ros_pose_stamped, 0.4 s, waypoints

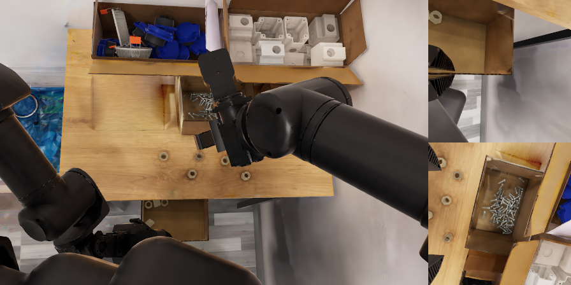R 373 -31 152, 27 -5 -96, 58 -79 21, 94. L 131 14 -59, 21 -61 -76, -94 -34 1, 4. Camera 143 50 865, 26 -7 -96, 30 -94 15
right_pose: {position: {x: 0.3727, y: -0.0310, z: 0.1522}, orientation: {x: 0.938, y: 0.318, z: 0.122, w: 0.070}}
right_gripper: {position: 0.0944}
left_pose: {position: {x: 0.1308, y: 0.0143, z: -0.0589}, orientation: {x: 0.770, y: -0.538, z: 0.279, w: 0.200}}
left_gripper: {position: 0.0041}

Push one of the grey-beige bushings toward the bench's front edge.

right_pose: {position: {x: 0.2917, y: 0.0826, z: 0.0668}, orientation: {x: 0.957, y: 0.282, z: 0.048, w: -0.036}}
left_pose: {position: {x: 0.1306, y: 0.0144, z: -0.0591}, orientation: {x: 0.770, y: -0.537, z: 0.279, w: 0.200}}
left_gripper: {position: 0.0000}
